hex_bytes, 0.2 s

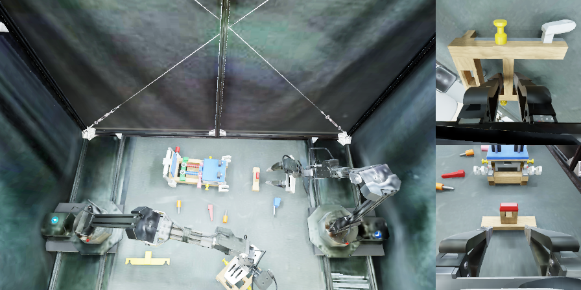R 248 1174 426, -86 50 9, 10 0 99, 44. L 116 1184 53, 4 95 -30, 69 19 69, 14. Camera 1236, 3 90 44, 100 -3 0

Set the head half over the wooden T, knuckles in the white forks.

80080080080080080049B7D37DD74F800800800FFF
